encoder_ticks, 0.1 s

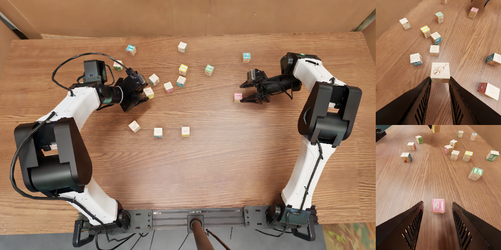R joints -10 139 105 -67 -55 -103, 439 -190 58, 3 82 -58, 100 -4 0, 55. L joints 7 112 71 -28 40 59, 427 186 88, 35 -62 -70, -87 -49 0, 29. Camera 66 33 790, 32 -1 -95, -3 -100 0
1931,3634,3239,1281,1427,872,55,2124,3323,2853,1733,2503,2719,29

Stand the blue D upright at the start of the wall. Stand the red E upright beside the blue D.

1931,3634,3239,1281,1427,872,56,2053,3270,2886,1642,2343,2760,19
